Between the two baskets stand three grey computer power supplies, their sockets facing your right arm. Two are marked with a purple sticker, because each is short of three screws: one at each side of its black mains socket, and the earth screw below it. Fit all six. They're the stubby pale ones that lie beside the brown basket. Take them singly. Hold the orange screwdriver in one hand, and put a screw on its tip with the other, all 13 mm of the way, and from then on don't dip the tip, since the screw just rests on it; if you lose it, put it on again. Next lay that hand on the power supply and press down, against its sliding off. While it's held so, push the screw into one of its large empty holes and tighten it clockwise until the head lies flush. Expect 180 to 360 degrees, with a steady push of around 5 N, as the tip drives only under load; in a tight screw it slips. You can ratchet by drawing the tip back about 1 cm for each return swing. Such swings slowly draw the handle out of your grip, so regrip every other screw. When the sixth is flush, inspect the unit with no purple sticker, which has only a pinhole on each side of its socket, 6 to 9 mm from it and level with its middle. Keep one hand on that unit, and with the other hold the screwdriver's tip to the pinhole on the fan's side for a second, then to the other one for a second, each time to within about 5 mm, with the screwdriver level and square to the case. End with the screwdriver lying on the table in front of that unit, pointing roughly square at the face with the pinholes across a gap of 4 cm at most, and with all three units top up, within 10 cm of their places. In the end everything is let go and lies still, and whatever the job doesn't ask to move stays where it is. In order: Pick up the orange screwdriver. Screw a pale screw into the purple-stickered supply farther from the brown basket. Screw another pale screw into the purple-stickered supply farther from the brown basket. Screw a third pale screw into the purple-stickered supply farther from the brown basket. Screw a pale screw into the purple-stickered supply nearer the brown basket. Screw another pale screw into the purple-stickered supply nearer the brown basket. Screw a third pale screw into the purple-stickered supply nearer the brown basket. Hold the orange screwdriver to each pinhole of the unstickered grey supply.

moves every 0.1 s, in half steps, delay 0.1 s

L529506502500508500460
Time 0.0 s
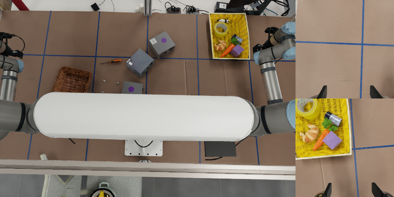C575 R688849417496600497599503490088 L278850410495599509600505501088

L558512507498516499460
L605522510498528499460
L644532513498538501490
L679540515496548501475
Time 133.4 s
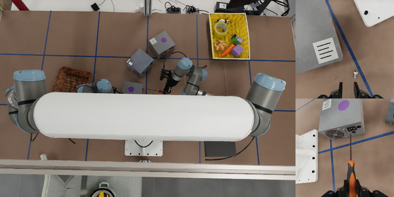C575 R528884361466590471515535592023 L434888347500600500452500412027

R518468524557500490490 L468546482500508500500
R518468524557500490490 L493532496
R518468524557500490490 L502518501
R517468526557500490490 L506510502
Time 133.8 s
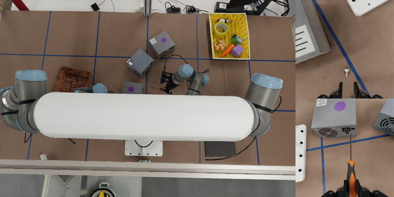C575 R530881364471595494516511598023 L428894344500600500448500415027

R516472523555500491490 L508504502
R515474521550500492490 L506500502
R509486513533500495490 L506500502
R505498506518500497490 L506498502
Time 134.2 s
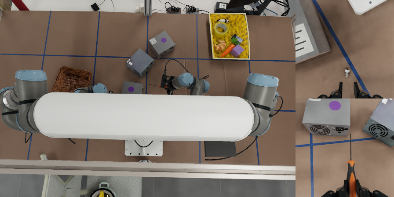C575 R532878368475595516516488598023 L428895344500600500448500415027

R500502500507500498490 L504498501
R499504498
R499502498
hold
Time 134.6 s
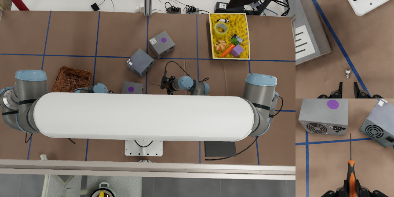C575 R533878368476595522516482597023 L429895345500600500448500415027

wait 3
R499500498513500500490 L510518493500506500500
R500500500526500497490 L521534485500514500500
R500498500537500494490 L523546484500516500500
R499494502543500494490 L523552484500514500500
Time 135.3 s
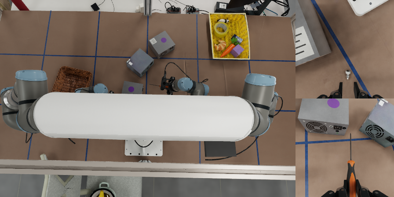C575 R533879368477594525516478596023 L430896344500600500446500416027

R499494502544500492490 L515546490500510500500
R499494502544500492490 L508538494
R499494502542500493490 L503528497
R499494502542500493490 L501520498
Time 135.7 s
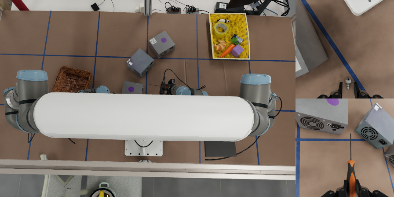C575 R533879368480589542515461591023 L432902343500600500442500419027

R499494502542500493490 L500514500500500500473
R501496502542500493490 L500510500500498500473
R501498502542500493490 L500506500500498500473
R502498501542500493490 L501504498
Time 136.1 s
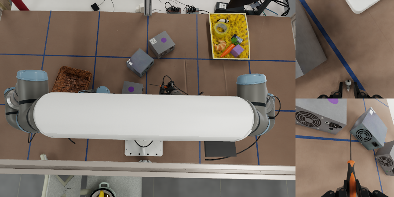C575 R533878368482579558513443581023 L432904343500600500442500419011

R502498501542500493490 L510474503500498500489
R502498501542500493490 L517444507500496500489
R502496501542500493490 L545400524500490500489
R502496501542500492490 L570368539500484500490
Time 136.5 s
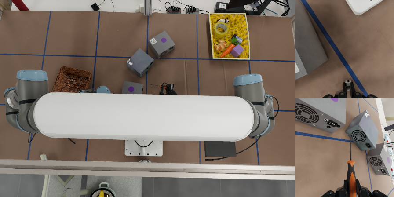C575 R533878368484569571511430570023 L433900343500600500443500418011

R502496501542500492490 L602350557500478500490
R499496502542500492490 L625342570500472500490
R499496502542500493490 L649368581500468500490
R499496502543500494490 L665396590500464500490
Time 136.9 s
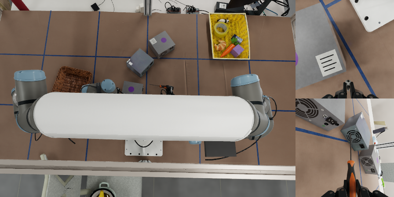C575 R533878368486558581509420559023 L444885349500600500450500414011

R500496500543500494490 L683438600500462500490
R500496500542500493490 L694472607500458500490
R502496501540500493490 L696492608500458500490
R502496501537500494490 L694500607500458500490
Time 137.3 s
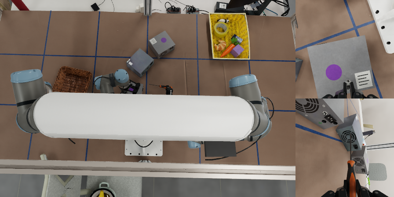C575 R533878369488543590506410544023 L465876361500600500464500407011

R502496501528500496490 L674504595500464500490
R500498500520500497490 L655504581500468500490
R500498500511500499490 L617504555500478500490
L588504534500486500490
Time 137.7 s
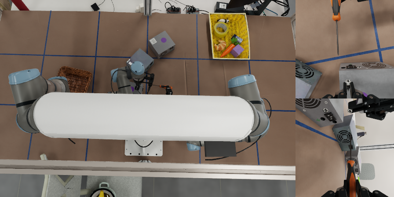C575 R533878369488532594504405532023 L486877372500600500479500402011

L557504513500494500490
L535504500
L520502495
L512502493
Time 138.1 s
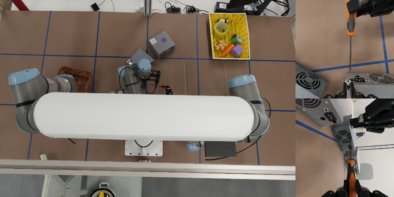C575 R533877368488530595504405531023 L494877375500600500483500401011

L507502496
L505500497
L505500497
hold
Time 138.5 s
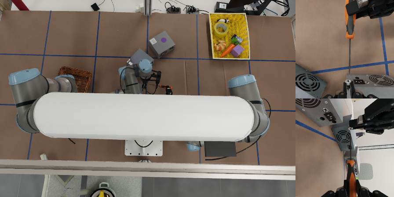C575 R533877369488530595504405531023 L495877375500600500483500401011

hold
hold
hold
hold
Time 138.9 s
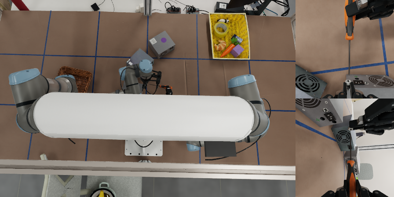C575 R533877369488530595504405531023 L496877374500600500483500402011

hold
L507500498
L514500494
L521500494
L523500492
L524500495
L524500495
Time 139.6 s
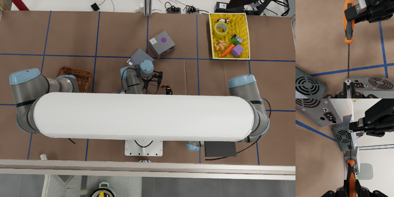C575 R533877369488530595504405531023 L498877374500600500483500402011

L522502496
L522502496
L516502496
L513500498
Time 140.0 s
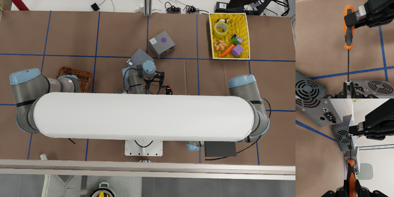C575 R533877369488530595504405531023 L501877373500600500483500402011

L509500498
L504500499
hold
hold
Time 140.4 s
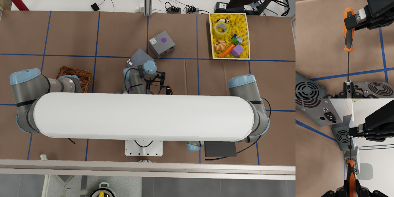C575 R533877369488530595504405531023 L502878373500600500483500402011

hold
L502500499500500500516
L501498498500500500516
L496498499500500500516
L492498500500500500516
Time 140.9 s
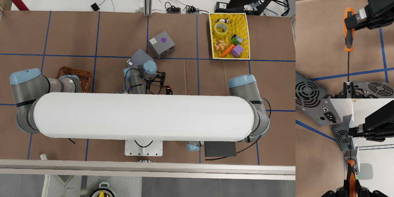C575 R533877369488530595504405531023 L502878373499600500483500401016

R498504499498500499490 L465496504500500500506
R498508499496500501490 L441496508
R490524497480500503490 L395502509
R483540495469500506490 L362506509
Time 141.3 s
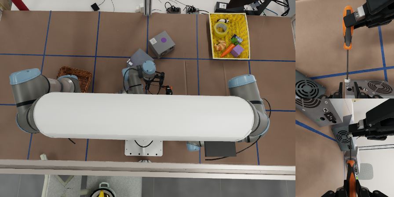C575 R533878369488531594504405531023 L499877373500600500483500402027

R472556490453502509490 L346514507
R463570483442502512490 L341520503
R466564488453500509490 L366522502
R471554492465500506490 L393520502
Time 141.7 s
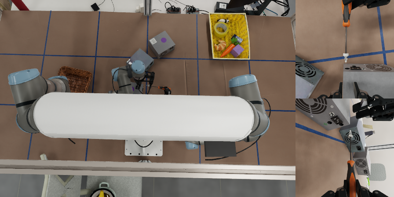C575 R529885367487548587508413549023 L480879374500600500483500402027

R478538498482500503490 L429520500
R485524502494500500490 L455518497
R491516502 L472518496
R495510503 L480518496
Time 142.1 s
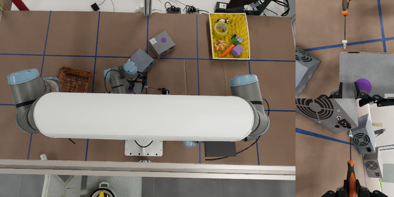C575 R527889367487554583509417556023 L473881374500600500483500402027

R498506501 L487516496
L491514495
L493510496
L492508498
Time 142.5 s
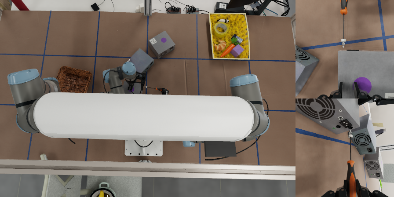C575 R526890367487554583509417555023 L472883373500600500483500402027

L494504498
L494504498
L494504500
L494504500
L494504500
L494504500
L494504500
L494504500
L494504498
L494504500
L494504500
R485500502 L494504498
R469498506501500502490 L492504498
R465500506 L492504498
R465502506 L492506498
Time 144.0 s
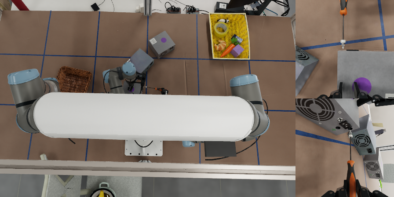C575 R524890367487554583509417555023 L472883373500600500483500402027

R471502506 L494504498
R478500504 L497504497
R480500503496500499490 L497504497
R482498503494500500490 L497504497
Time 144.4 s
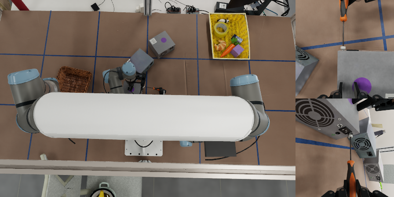C575 R521890368486554583510417555023 L472883373500600500483500402027

R487498500479500502490 L497504497
R492496498465500506490 L497504497
R495494494445500511490 L497504497
R496492493427500514490 L494504498
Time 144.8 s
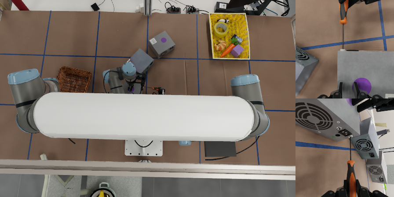C575 R520890368486560579510421561023 L472883373500600500483500402027

R496492493422500517490 L494504498
R495492494420498516490 L494504498
R495492494422498517490 L494504498
R495492496423498515490 L494504498
